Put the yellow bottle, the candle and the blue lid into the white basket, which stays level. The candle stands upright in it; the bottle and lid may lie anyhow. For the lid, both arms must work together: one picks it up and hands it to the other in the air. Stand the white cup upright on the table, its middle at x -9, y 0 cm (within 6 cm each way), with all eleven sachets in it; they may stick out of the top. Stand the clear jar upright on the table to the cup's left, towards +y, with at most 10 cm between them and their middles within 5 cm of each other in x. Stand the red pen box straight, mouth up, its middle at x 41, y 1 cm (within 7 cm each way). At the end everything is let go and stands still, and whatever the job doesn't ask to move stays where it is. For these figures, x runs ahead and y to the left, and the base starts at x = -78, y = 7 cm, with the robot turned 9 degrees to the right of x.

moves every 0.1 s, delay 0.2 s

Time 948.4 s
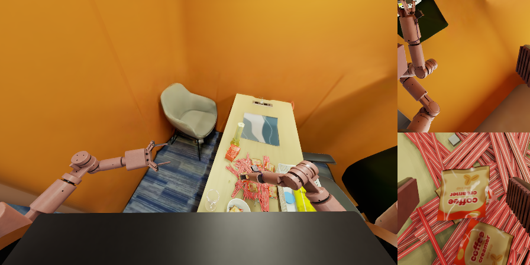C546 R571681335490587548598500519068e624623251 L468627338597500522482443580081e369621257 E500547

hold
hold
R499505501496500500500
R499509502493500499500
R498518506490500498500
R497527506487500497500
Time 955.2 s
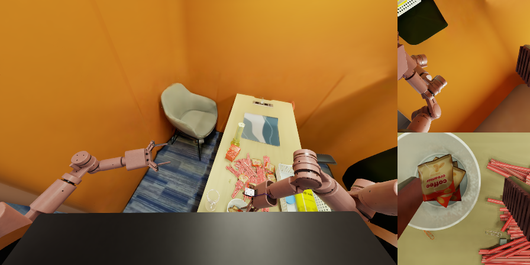C546 R555666296474596512539499592063e630617273 L468627338597500522482443580081e369621258 E500547

R540509531505519508506e557467473
R537509527504517507500e544468477
R526507517503511504500
R516505509501507502500
R506502504500503502500
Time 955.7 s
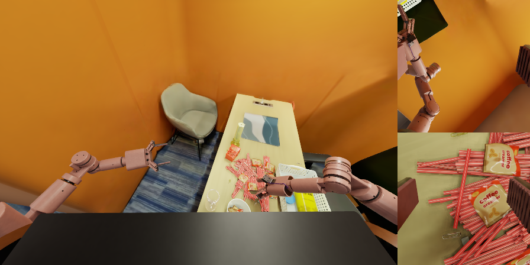C546 R573669314465588533568500573069e659603259 L468627338597500522482443580081e369621258 E500547

R503501500
hold
hold
hold
R499504505500500499500
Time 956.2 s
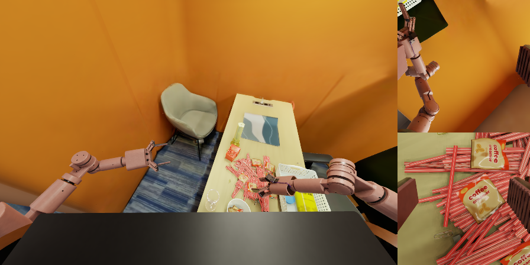C546 R576670316465587535571501570069e661601258 L468627338597500522482443580081e369621258 E500547

R497507510499500498500
R493514522496501496500
R491521533495502495500
R488521536495502495500
R488521535494501495500
R490514526496501497500
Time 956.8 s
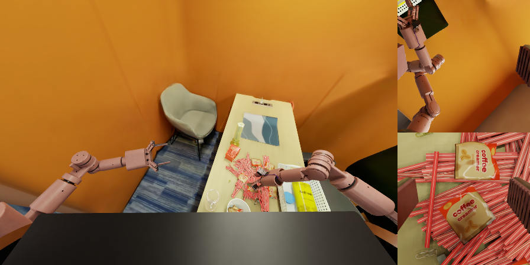C546 R574678327473591530573499569069e651609265 L468627338597500522482443580081e369621257 E500547

R494508516
R497504507
hold
hold
hold
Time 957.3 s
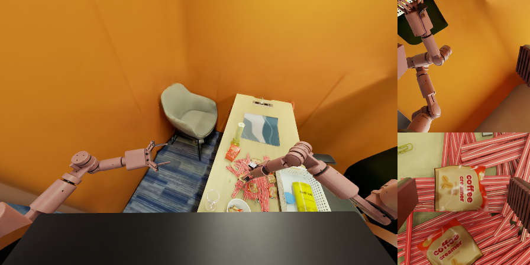C546 R571684336477594526573500568069e640613275 L468627338597500522482443580081e369621257 E500547

R499505500499499499496
R498509500499498500500
R497517500499497501500
R497525500498496500500
R498520500499498500495
R499512500500500500495
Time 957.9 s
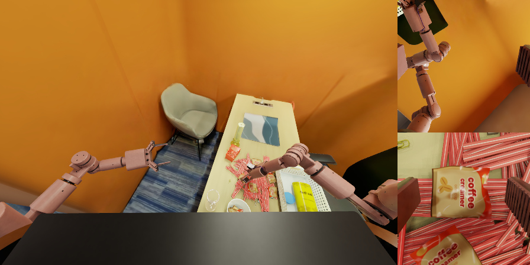C546 R570690336476594523570500571067e639614275 L468627338597500522482443580081e369621257 E500547

R499506500499500500489
R499501500499500500492
R500500501500500500487
R500501500500500500489
R500500500500500500490
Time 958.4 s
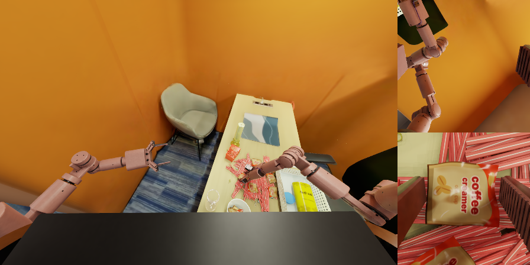C546 R569694337476594522570501572058e637615274 L468627338597500522482443580081e369621257 E500547

R500500500500500500491
R500500500500500500491
R500499500
R500496500
R500494500
R500492500
R500490500
R500482501
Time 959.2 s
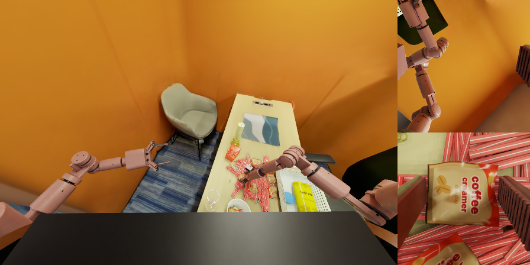C546 R569693336476594522569501572057e638615275 L468627338597500522482443580081e369621257 E500547

R500475501
R500480501
R500487501
R500494501
hold
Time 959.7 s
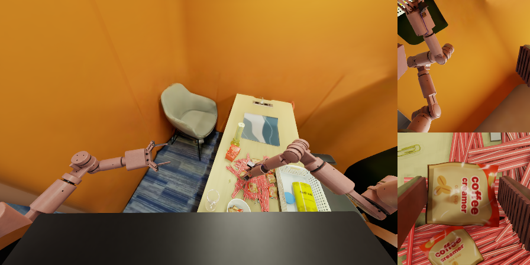C546 R569683336475594522569501572057e639613278 L468627338597500522482443580081e369621257 E500547

hold
hold
R500493499500500500507
R499487499
R497475495500498499500
R495464489499496498500
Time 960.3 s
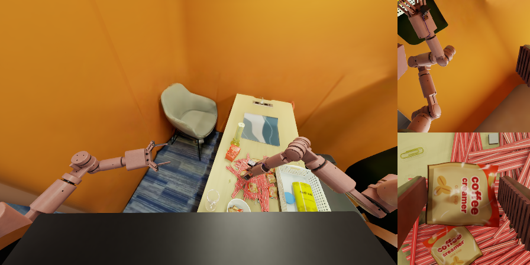C546 R569680336475595522569501572057e639612280 L468627338597500522482443580081e369621257 E500547

R487467475498491495500
R481473462498487493500
R476484454497485492500
R474495449496483491500
R472499446495482492500
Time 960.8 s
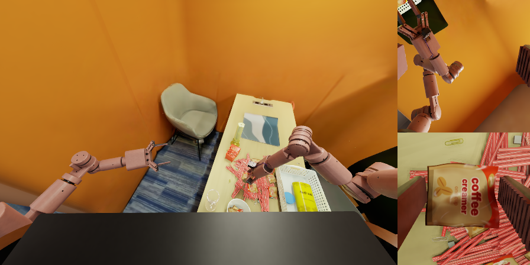C546 R563665322482597514557499582057e632610289 L468627338597500522482443580081e369621257 E500547

R473501446495483492500
R475503451496485492500
R477506455496486493500
R484517470497490495500
R491528484498494498500
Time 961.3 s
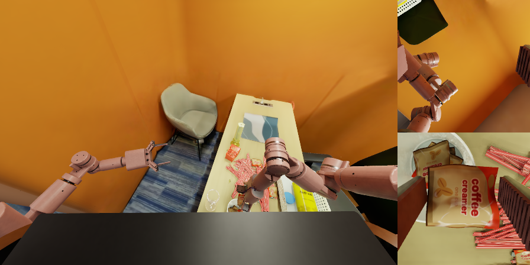C546 R550666293497600502529499596057e611614291 L468627338597500522482443580081e369621257 E500547

R498531492
R501532497
R501525499
R502516499
R501508500500500499514
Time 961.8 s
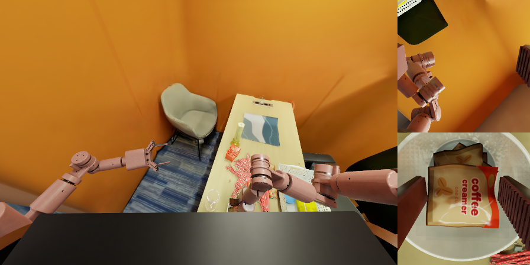C546 R547680287499600500522501598057e608617285 L468627338597500522482443580081e369621257 E500547

R501502500500500499509
R500500500500500500505
hold
hold
hold
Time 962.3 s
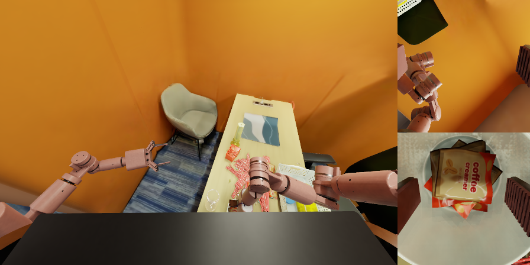C546 R547684287500600499522500598066e609617284 L468627338597500522482443580081e369621257 E500547

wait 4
R500495499
R500489500
R500476501
R500465501
R502469509501500502500
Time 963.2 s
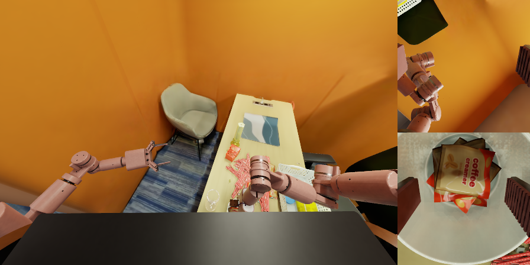C546 R548680287501600499521501598066e608616286 L468627338597500522482443580081e369621257 E500547

R505475516501500503500
R512489529501499504500
R516503540501498505500
R522510547501499505500
R524512550501500506500
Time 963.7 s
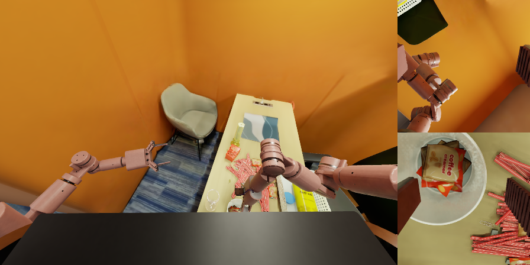C546 R551668296495600500520501598066e612613292 L468627338597500522482443580081e369621258 E500547

R523511543501500505500
R520510536500500504500
R513507524500500503500
R508504514
R504502506
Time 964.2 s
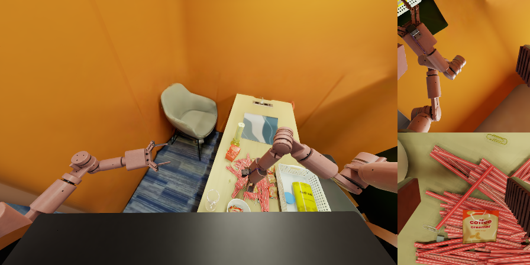C546 R561673319484599501518502598066e630607294 L468627338597500522482443580081e369621258 E500547

R501501501
hold
hold
R505502501
R510505500
R522511499500499501500
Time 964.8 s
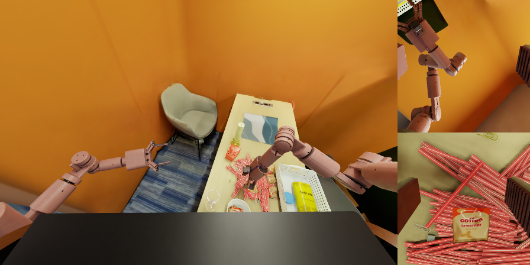C546 R562674321484599501518502598066e633606294 L468627338597500522482443580081e369621257 E500547

R531516499
R536519499
R535518498500500500500
R526513498
R516508499
